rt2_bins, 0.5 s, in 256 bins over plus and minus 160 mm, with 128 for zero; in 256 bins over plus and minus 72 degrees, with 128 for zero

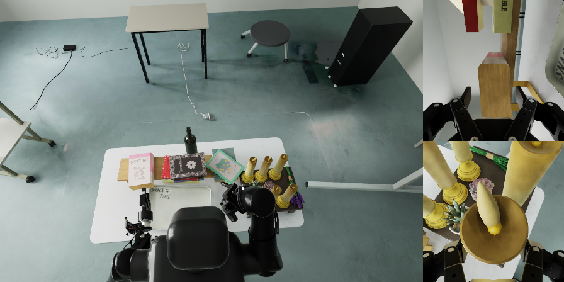R 292 -292 260, 31 -56 -76, -87 -49 1, 62. L 384 288 149, 100 9 0, 0 0 -100, 76. Camera -82 -48 1383, 53 -2 -85, -4 -100 0

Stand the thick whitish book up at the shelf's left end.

0 117 163 144 134 128 129 73 157 132 128 128 128 128 33
